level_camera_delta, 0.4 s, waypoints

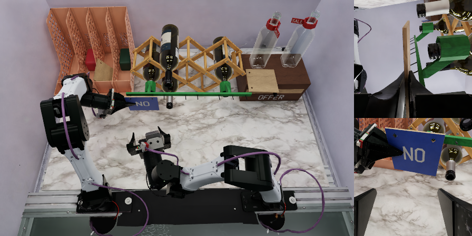R -103 754 367, -27 -10 96, 96 0 27, 85. L -171 787 504, 89 46 7, -1 -14 99, 4. Camera 941, 0 87 49, 100 0 0

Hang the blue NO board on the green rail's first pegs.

R501500500500500500501 L500502502498501501496
